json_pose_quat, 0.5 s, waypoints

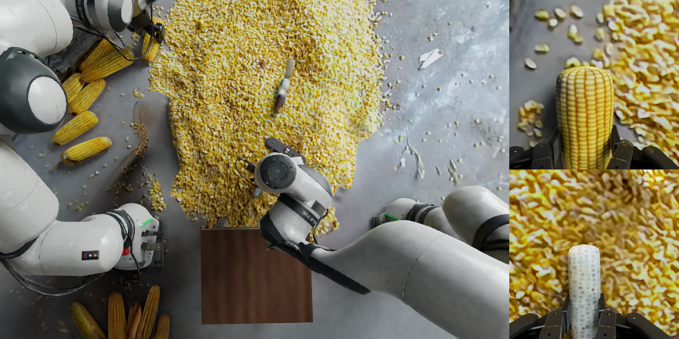R 148 12 88, -1 1 -100, -56 -83 0, 31. L 660 406 27, 0 0 -100, -27 -96 0, 55. Camera 127 61 930, 6 -2 -100, -2 -100 1
{"right": {"position": [0.148, 0.012, 0.088], "rotation": [0.002, -0.956, 0.292, 0.004], "gripper": 0.031}, "left": {"position": [0.660, 0.406, 0.027], "rotation": [0.001, -0.991, 0.137, -0.001], "gripper": 0.055}}

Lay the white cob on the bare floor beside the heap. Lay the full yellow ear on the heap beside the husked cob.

{"right": {"position": [0.165, -0.017, 0.142], "rotation": [0.002, -0.956, 0.293, 0.004], "gripper": 0.000}, "left": {"position": [0.656, 0.400, 0.081], "rotation": [0.000, -0.992, 0.129, -0.002], "gripper": 0.014}}
